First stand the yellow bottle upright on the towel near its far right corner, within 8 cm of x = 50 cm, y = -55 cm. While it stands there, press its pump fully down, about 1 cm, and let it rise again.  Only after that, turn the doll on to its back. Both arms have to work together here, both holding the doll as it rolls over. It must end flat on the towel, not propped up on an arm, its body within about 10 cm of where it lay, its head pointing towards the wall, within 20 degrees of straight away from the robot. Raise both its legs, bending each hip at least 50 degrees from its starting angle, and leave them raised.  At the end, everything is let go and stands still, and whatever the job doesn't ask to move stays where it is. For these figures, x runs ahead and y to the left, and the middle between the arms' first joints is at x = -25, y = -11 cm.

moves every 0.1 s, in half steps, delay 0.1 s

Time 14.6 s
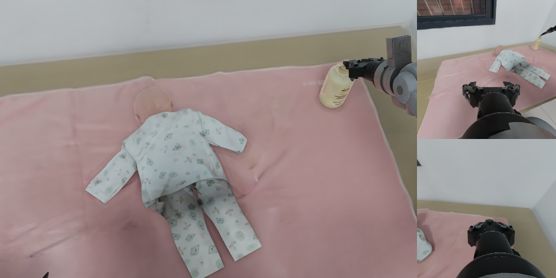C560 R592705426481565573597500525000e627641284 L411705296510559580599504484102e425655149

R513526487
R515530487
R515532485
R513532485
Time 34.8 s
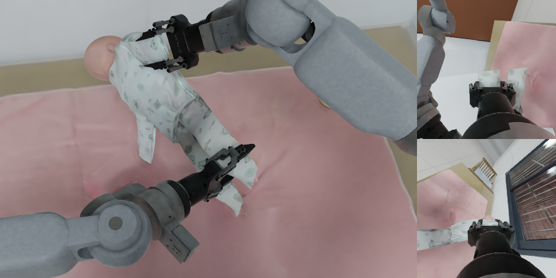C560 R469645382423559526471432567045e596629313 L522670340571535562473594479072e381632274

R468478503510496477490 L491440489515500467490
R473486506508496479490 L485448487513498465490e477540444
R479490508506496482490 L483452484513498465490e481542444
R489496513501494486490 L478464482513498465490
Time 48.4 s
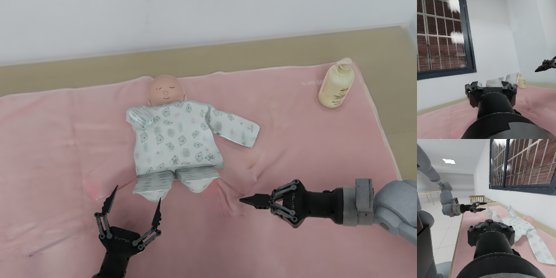C560 R519689325404524515515499599003e643637250 L467691331526485595596514476091e374659225

R513492491500498498540 L493484487
R507500495500498498540 L496494496
R500502496500500500540
R500502498500500500540
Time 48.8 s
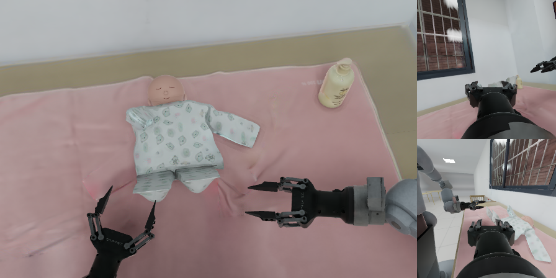C560 R522687324404524515515499599057e644633248 L466688329529486595595514473091e371653223

R500504496498500500525
R500504496498500498512
R500504498
hold
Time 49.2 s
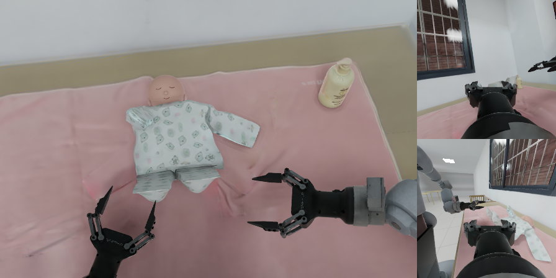C560 R522687324404525515515499599089e644633248 L466688329529486595595514473091e371653223

hold
hold
hold
hold
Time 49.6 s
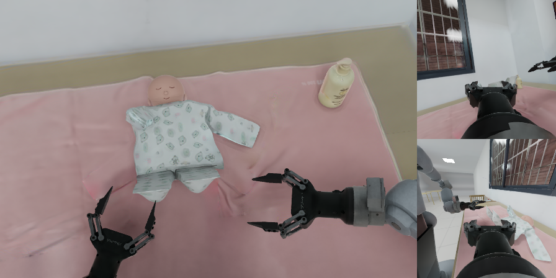C560 R522687323404525515515499599089e644633248 L466688329529486595595514473091e371653223

hold
hold
hold
hold
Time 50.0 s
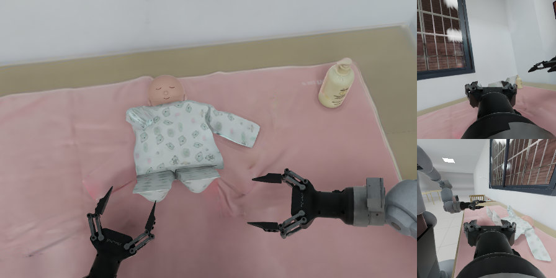C560 R522687323404525515515499599089e644633248 L466688329529486595595514473091e371653223

hold
hold
hold
hold
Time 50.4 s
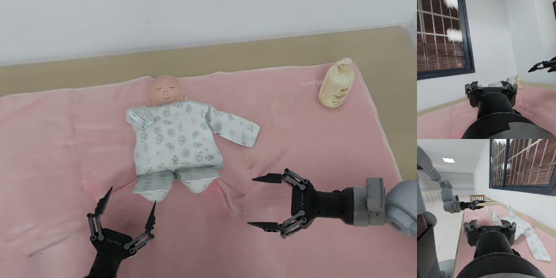C560 R522687323404525515515499599089e644632248 L466688329529486595595514473091e371653223

done
